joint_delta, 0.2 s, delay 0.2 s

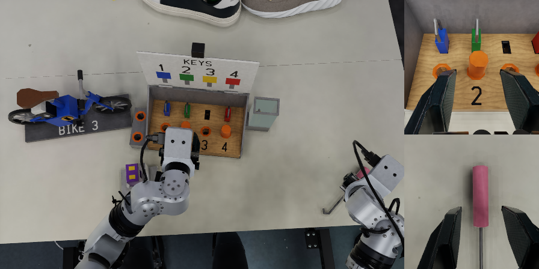R joints -7 -51 -36 7 112 72 -77, 229 -389 43, 36 -35 -86, -71 -71 -1, 39. L joints -41 7 -31 -13 -69 53 74, 339 -13 81, 82 -10 -56, -13 -99 -1, 41. Camera 133 -46 835, 27 -1 -96, -3 -100 0

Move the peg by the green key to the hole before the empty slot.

R500500500500500500500501 L498503495525521486466501
